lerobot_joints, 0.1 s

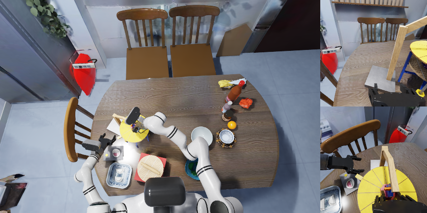R joints 91 114 -92 -48 -130 -79 171, 437 136 239, 25 43 -87, 86 -51 -1, 33. L joints 3 -121 60 95 126 63 -130, 417 320 122, 78 -22 -59, -26 -97 3, 64. Camera 71 -10 1302, 42 -1 -91, -5 -100 -2
{"right_j1.pos": 90.6, "right_j2.pos": 113.7, "right_j3.pos": -92.3, "right_j4.pos": -48.0, "right_j5.pos": -129.7, "right_j6.pos": -79.3, "right_j7.pos": 171.0, "right_grip.pos": 51, "left_j1.pos": 2.6, "left_j2.pos": -121.4, "left_j3.pos": 60.1, "left_j4.pos": 95.1, "left_j5.pos": 126.4, "left_j6.pos": 63.2, "left_j7.pos": -130.4, "left_grip.pos": 100}

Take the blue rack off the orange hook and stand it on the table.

{"right_j1.pos": 91.1, "right_j2.pos": 112.9, "right_j3.pos": -96.7, "right_j4.pos": -46.4, "right_j5.pos": -126.3, "right_j6.pos": -76.5, "right_j7.pos": 171.8, "right_grip.pos": 43, "left_j1.pos": 2.6, "left_j2.pos": -121.4, "left_j3.pos": 60.1, "left_j4.pos": 95.1, "left_j5.pos": 126.4, "left_j6.pos": 63.2, "left_j7.pos": -130.4, "left_grip.pos": 100}
